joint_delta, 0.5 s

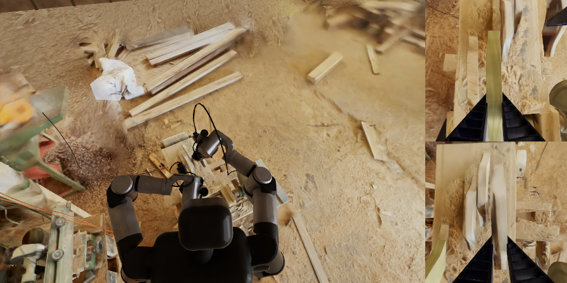R joints -89 -30 53 -62 -72 78 -65, 547 -12 93, 35 25 -90, 43 -90 -8, 20. L joints -97 44 -76 -120 63 91 -36, 394 42 91, 52 6 -85, 38 -91 17, 20. Camera -117 -41 1228, 56 -3 -83, -8 -100 -2

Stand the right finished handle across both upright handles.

R550413442421455532333480 L474490477523515481498480
